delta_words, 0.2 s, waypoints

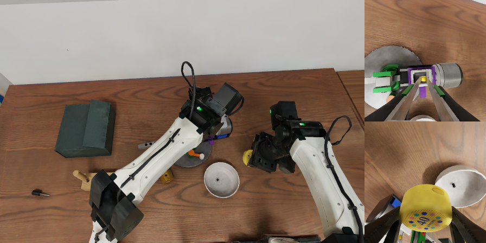R 224 658 230, -19 97 12, -35 4 -94, 53. L 76 608 347, 8 83 54, 97 -20 17, 31. Camera 819, -1 88 48, 100 1 0

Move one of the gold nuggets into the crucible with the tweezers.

R right 0 tipaway 0 close 10 L down 11 tipnear 1 tipleft 1 close 7
